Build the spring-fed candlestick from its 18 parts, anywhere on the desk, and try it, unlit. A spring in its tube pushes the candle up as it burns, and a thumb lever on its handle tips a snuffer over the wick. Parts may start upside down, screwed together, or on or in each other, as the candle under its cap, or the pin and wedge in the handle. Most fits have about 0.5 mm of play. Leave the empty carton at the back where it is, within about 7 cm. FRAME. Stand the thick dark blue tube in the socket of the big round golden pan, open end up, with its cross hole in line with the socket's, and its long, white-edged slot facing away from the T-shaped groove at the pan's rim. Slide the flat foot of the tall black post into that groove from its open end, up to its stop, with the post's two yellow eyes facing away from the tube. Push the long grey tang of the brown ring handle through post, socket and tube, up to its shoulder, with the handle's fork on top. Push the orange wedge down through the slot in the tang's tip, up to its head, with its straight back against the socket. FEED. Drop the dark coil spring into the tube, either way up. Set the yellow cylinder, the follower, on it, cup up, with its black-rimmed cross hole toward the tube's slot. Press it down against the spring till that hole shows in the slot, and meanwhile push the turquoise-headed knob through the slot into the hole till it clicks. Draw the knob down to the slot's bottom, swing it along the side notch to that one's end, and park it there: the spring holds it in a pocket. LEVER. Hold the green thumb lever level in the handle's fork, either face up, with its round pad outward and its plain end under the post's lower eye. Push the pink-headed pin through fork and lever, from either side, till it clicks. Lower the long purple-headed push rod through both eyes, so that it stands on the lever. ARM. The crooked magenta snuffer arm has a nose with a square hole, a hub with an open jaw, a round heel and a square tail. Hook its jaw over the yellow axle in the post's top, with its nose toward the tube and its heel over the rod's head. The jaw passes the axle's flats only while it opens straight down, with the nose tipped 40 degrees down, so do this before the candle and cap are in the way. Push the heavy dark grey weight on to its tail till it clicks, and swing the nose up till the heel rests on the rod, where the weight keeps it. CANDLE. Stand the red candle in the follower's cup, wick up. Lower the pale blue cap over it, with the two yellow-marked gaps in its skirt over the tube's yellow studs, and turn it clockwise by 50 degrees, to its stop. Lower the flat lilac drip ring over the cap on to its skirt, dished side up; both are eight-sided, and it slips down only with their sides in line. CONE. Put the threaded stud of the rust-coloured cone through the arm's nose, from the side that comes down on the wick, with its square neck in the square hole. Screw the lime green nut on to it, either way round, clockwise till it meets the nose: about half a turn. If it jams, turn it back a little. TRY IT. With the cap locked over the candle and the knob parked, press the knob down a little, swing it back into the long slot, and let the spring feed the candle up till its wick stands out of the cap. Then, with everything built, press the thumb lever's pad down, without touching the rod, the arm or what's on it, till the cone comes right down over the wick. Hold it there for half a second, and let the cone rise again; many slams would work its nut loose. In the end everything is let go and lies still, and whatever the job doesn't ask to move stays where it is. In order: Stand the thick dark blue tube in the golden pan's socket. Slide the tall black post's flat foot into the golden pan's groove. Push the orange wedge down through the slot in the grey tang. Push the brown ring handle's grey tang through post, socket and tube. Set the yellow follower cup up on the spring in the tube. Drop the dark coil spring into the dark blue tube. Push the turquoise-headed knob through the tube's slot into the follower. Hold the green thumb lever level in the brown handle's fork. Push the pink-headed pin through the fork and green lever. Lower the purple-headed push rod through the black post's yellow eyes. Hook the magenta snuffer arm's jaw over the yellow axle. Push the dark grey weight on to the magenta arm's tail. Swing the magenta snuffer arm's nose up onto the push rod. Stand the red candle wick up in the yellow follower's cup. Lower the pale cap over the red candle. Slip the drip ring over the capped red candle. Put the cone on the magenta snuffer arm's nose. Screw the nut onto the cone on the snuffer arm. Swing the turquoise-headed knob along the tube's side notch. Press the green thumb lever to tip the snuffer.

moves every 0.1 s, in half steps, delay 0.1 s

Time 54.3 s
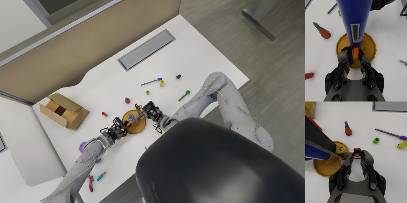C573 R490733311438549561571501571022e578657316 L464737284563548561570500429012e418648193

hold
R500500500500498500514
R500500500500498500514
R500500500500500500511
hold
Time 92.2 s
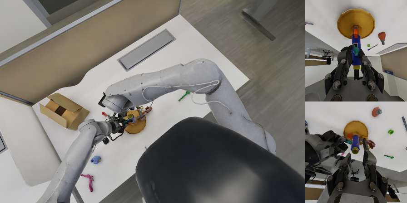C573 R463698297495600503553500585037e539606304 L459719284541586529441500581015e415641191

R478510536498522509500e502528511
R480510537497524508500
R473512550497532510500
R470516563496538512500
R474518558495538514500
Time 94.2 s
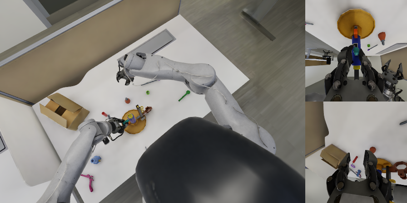C573 R454716353455589510584546472042e553639315 L459719284541586529441500581015e415641191

R558528543483530512500
R543520530488520509500
R544518521490516507500
R554518518486518509500
R565522524484520508500
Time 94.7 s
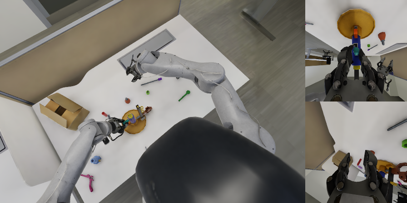C573 R466721360449586509573548451042e565643319 L459719284541586529441500581015e415641191

R570520520485518506500
R570518513486514505500
R576518512486514505500
R551512509489510504500
R552512504490508503500
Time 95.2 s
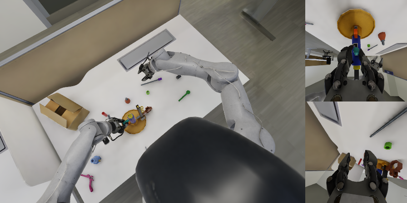C573 R483726364447585505564544437042e580645320 L459719284541586529441500581015e415641191

R561512499489506502500
R578516503487508500500
R555510504490506500500
R554512498491506498505
R562512491488504499505
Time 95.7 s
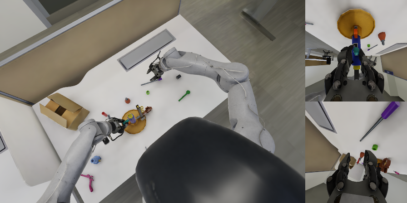C573 R496728363446584500560539431043e590645319 L459719284541586529441500581015e415641191

R578516493487504498500e544486495
R556510499491504498500e530484497
R553506500494504498500
R560504493491502498500
R576512492490502497500
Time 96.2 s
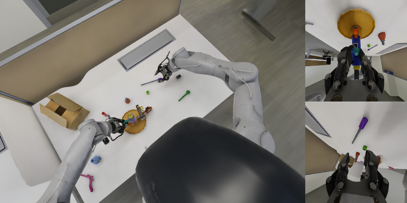C573 R512731361448585493560531426046e598643318 L459719284541586529441500581015e415641191

R554508498492502497500
R555508494494502495500
R563508490491500496500
R577510488489502494500
R554506495495502496500
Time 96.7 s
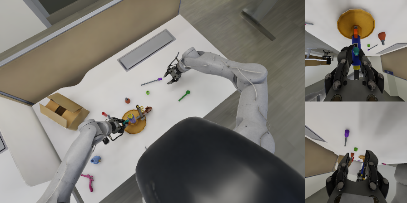C573 R527734359451586487560522423046e606641316 L459719284541586529441500581015e415641191

R553506493495500496500
R561506486492498494500e519482494
R575510487490500493500e523480492
R550504493494500495500
R552504491495500494500
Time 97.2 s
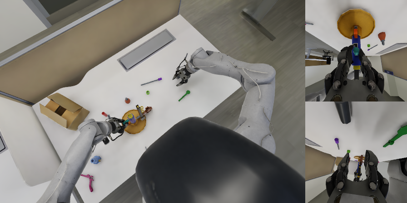C573 R542736355455587481562515423046e611639314 L459719284541586529441500581015e415641191

R561504486495498494500
R573506483493498492500
R551504489494498495500
R547504488494498495500
R551504486495496494500
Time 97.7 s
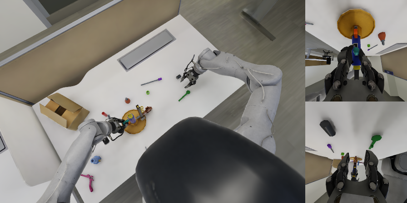C573 R555737351461588475565507424046e616638312 L459719284541586529441500581015e415641191

R552504487496496492500
R541502488496498495500e508486496
R529502492e503484500
R520508493498498499500
R510510493
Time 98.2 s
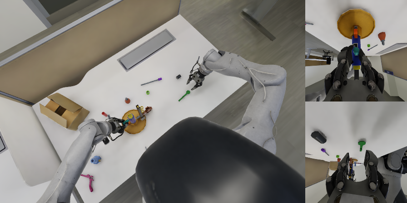C573 R565739348465589471566502425046e618636311 L459719284541586529441500581015e415641191

R508512493500498497500
R506512492
R504512491
R504512491498498499500
R504512491e490494507
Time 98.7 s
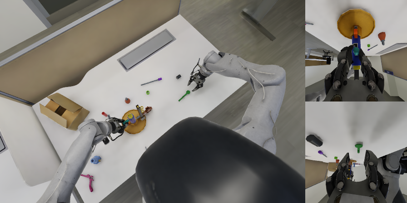C573 R567742346467589470567500426046e618636311 L459719284541586529441500581015e415641191

R504510495
hold
R498498503
R496498502
R496498502
hold
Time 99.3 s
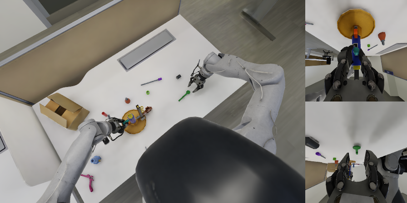C573 R568743345467589469568500426046e617635312 L459719284541586529441500581015e416641192

hold
hold
L500500500490500513490
L504502501483500522490
L510498507482502527490
L510500507481502528490
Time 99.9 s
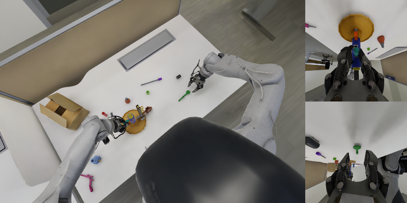C573 R568743346467589470568500426046e617635312 L459720284529594520441501580015e417640198

L511500508481502528490
L509500504480502527490e527504558
L506500502481502526490e529508557
L511500506482500524490
L511504506489500514490
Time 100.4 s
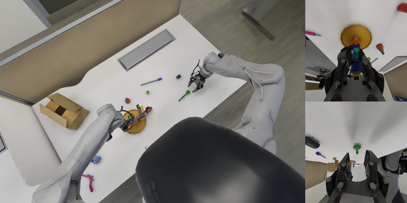C573 R568743346467589470568500426046e617635312 L459721284503600502440501580015e422639211

L508508506
L503512502
L504516501
L504512501
L504512501
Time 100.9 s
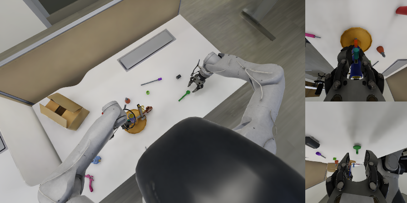C573 R568743346467589470568500426046e617635312 L459723284501600500441500580015e425640215

L504514501
L504516501
L504516501
L504516501
L504516501
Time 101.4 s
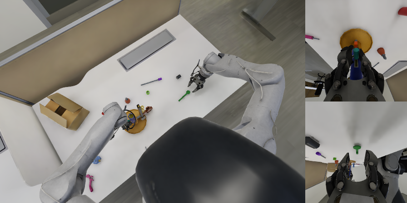C573 R568743346467589470568500426046e617635312 L459726284501600500441500580015e425641215

L504510501
L504510501
L504514501
L504516501
L504512501
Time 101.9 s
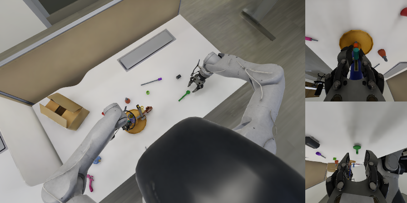C573 R568743346467589470568500426046e617635312 L459729284501600501441500581015e426642215

L504510501
L500500500
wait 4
L506500495500484500490
L510500490500468500490
L512502487500462500490
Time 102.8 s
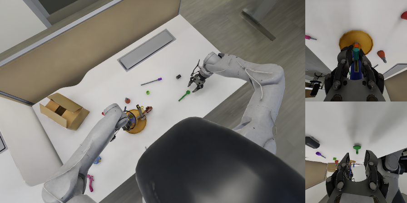C573 R568743346467589470568500426046e617635312 L459729283501600500432500573015e426643214

L514502488500462500490
L516502489500462500490
L516502489501462498490
L514502491503464500490e501526488
L514502491500464500490e504528488
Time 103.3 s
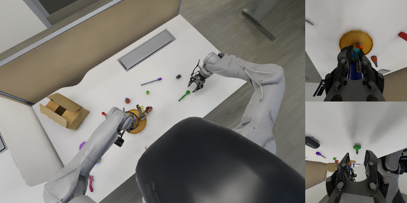C573 R568743346467589470568500426046e617635312 L463729280500600501411499545015e426646213

L517502490501462498490
L517500498501462498490
L519500502500462500490
L518502506500462500490
L515502506502466501490
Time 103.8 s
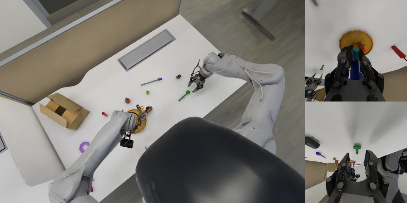C573 R568743346467589470568500426046e617635312 L467729278500600500401500511015e427651212

L515502504502468501490
L510502503503476500490
L509502502503476500490e506520495
L512502501503470500490
L510502500502478501490
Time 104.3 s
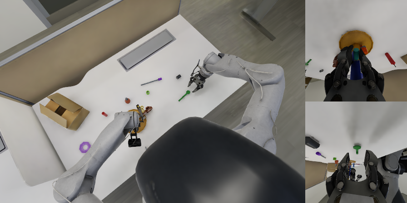C573 R568743346467589470568500426046e617635312 L471729278500600501401500484015e429654213

L503500502502492501490
L499500504
L500500507
L500502507
L500500500
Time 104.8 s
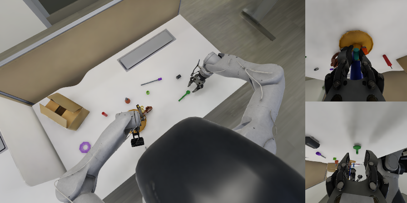C573 R568743346467589470568500426046e617635312 L471729278500600500402500480015e430655213

L500500500500500500490
hold
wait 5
L499500502500500500514
L499500502500500500514
L500500500500500500512
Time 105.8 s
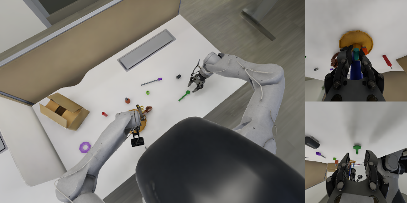C573 R568743346467589470568500426046e617635312 L471729278500600500402500480026e430655213

hold
hold
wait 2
R497512498507500490500 L507500470
R492524494516500482500 L513502442
R487518488514498485500 L513504440
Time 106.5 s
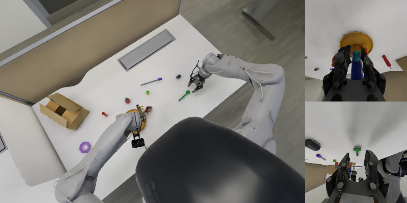C573 R567746346474593476567500426046e617635312 L473729273500600501402500480028e428655210

R490518487511498486500 L519508442501504498500
R492522491513500482500 L527512438504504495500
R490522487515500484500 L529514434502504494500
R490514487508498493500 L529516434502504494500
R494508491e486490509 L534518435504504495500
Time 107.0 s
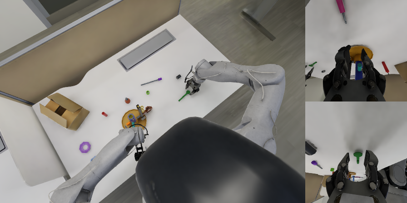C573 R565750344485598486568500426046e617635312 L479732259503600503402503483028e425658200

R500508497e484488511 L536520432502504494500
L524512455
R499500502500500500463 L522514457502502497505
R500500500500500500463 L525514454505502496505
R500500500500500500475 L532516444502500494500
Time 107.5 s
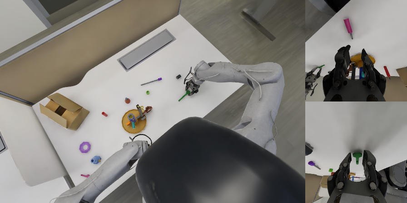C573 R565751344485598486568500427027e615634313 L486736246506600506401507486032e425663191

R500500500500500500483 L524512458504500495500
R502500501500500500483e490488507 L521514466
R500500500500500500483e487486508 L514514475
L512514481
L510512483
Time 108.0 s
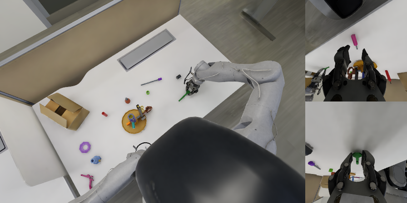C573 R565751344485598486568500427027e614632314 L490739238508599508401509487033e427669182

L507510488500500497500
L507508488
L506508489
Re487488508 L508508489
Re487486508 L506508489
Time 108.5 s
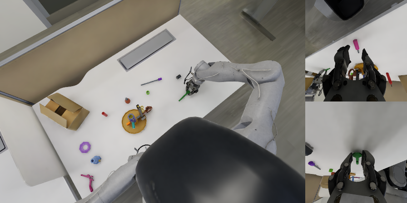C573 R565752343485598486567500426027e613632314 L492741236510599508401511487033e428671179

L502504494
hold
hold
hold
hold
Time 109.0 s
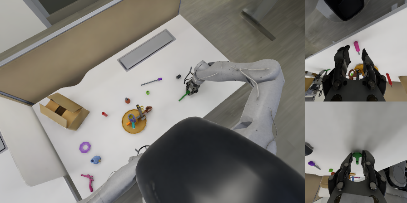C573 R565752344486598486568499426027e612631314 L493742235510599508401511487033e429671179

hold
hold
hold
R492472497 L504528501
R483442492 L506558502503502500500
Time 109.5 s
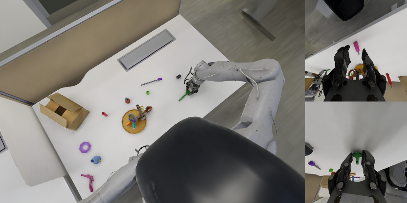C573 R565750343486598486568499427027e612630314 L493743236510599509401511487033e429672178

R482452497 L504548498
R464466491500504503490 L504524495
R450470480 L504510501e516516489
R447470480e481478508 L502508501e515516486
R444476481499500502490e472478514 L503504500498500499468
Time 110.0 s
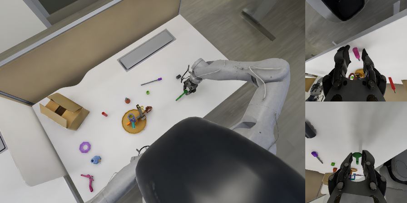C573 R555740340485598486566499425027e613626314 L493750235510599509401511488033e432675176

R441480478499502502490 L500502500500500500468
R434480475 L499500502500500500480
R432478474499500502490 L500500500500500500487
R432478474499502502490 L500500500500500500487e509508494
R432478474 L500500500500500500487e510510493
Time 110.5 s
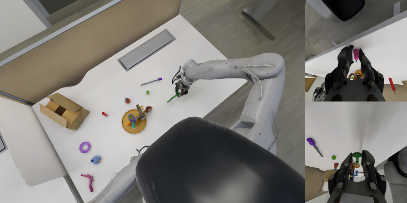C573 R540735334483597485563499423027e606622317 L493750235510599509401511488014e433676175

R432480474502500501490
R432480474500500503490
R433480472499502502490
R435482473
R439484474
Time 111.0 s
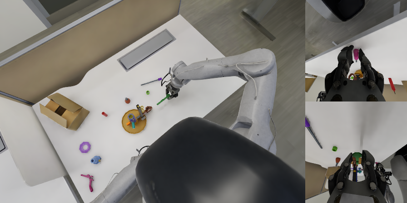C573 R523730328481597485561500421027e596620319 L493750235510599509401511488014e434677174

R450488477499500502490
R460492483 Le510508493
R471500486 Le510510493
R475504486
R481506488
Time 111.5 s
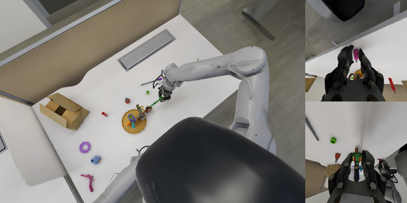C573 R513728323480597484561500421027e589619320 L493750235510599509401511488014e435678173

R484504491
R488504493e496514502
R488504493e498516503
R488506493
R488506493
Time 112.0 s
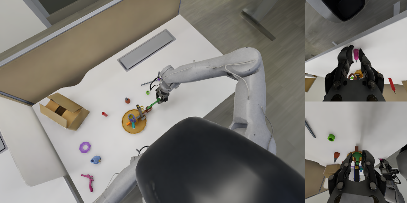C573 R510729321480597484561500421027e586620321 L493750235510599509401511488014e435678172

R492502494
hold
hold
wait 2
R495502496500502500490
R490502493
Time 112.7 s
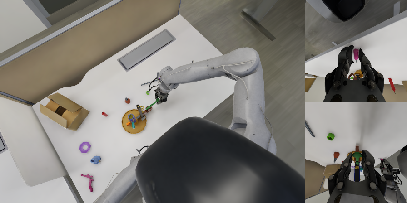C573 R509729321480597485560500420027e585621321 L493750235510599509401511488014e435678172

R490502493499502502490
R490504493
R490504490
R488504489
R487504490e499518502
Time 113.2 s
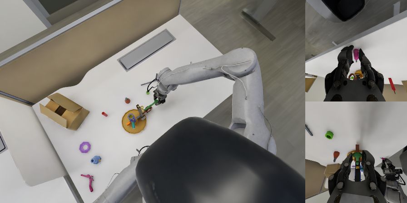C573 R506730319479597485560500420027e583622321 L493750235510599509401511488014e435678172

R489506492e499522502
R489506492
R490506493
R490504493
R495508496
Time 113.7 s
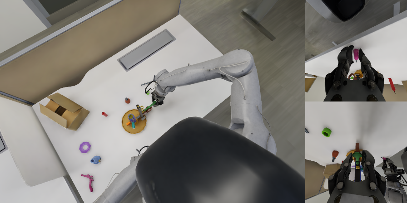C573 R503731317479597484560500420027e582625322 L493750235510599509401511488014e435678172

R500512500
R500516500e504524501
R500518500e504526501
R503516500
R504508501
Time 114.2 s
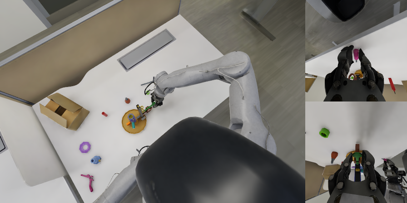C573 R503735316480597484560500420027e582628322 L493750235510599509401511488014e435678173

hold
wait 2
L494470515500498497490
L484440531501494496490
L479442557507488490490
L482460567508486486490
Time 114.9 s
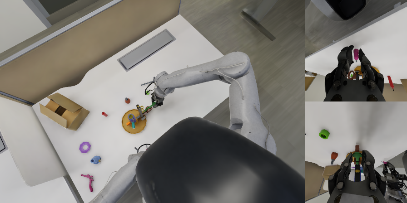C573 R503735317479597485560500420027e582628322 L492742241514598510402516485014e434677175

L484476558506486489490
L494482561507484488490
L501484568508482483490
L502486567506482482490
L508488566506482482490
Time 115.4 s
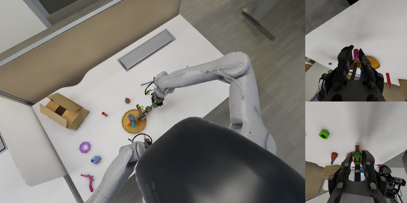C573 R503735316479597484560500420027e582628322 L491737257525595518409530473014e437679177

L514490568506482482490
L516492562506482485490
L520492563508482483490
L527492563507482480490
L527492560506484482490
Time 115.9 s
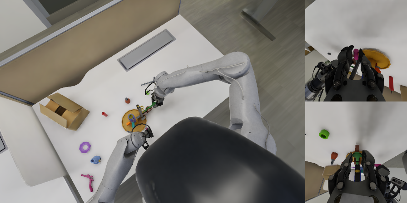C573 R503735316479597484560500420027e582628322 L496735273536589529420545462014e445685182

L531494556505484484490
L531496551504484485490e561530516
L530496543504486485490e562530511
L528496533502488487490
L514500521502494494490
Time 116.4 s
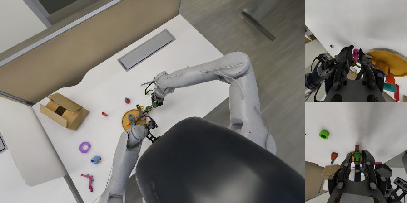C573 R503735316479597484560500420027e582628322 L504733285543582538431557455014e456691186

L506500519501496496490
L502500521
L502500521502496497490e526508509
L500498520e528508506
L502502514499496494490
